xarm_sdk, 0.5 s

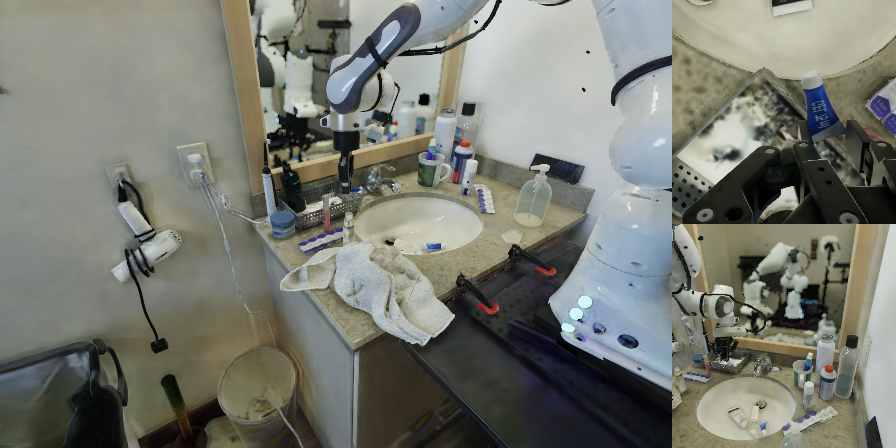R 620 116 100, -12 7 -99, -72 69 13, 30. Camera -99 616 512, 72 -46 -52, -55 -84 -1
arm.set_servo_cartesian([619.7, 116.2, 100.5, 172.3, -1.8, -133.5])
arm.set_gripper_position(295)

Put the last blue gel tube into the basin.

arm.set_servo_cartesian([541.6, 62.1, 84.2, 166.3, 0.4, -122.5])
arm.set_gripper_position(0)
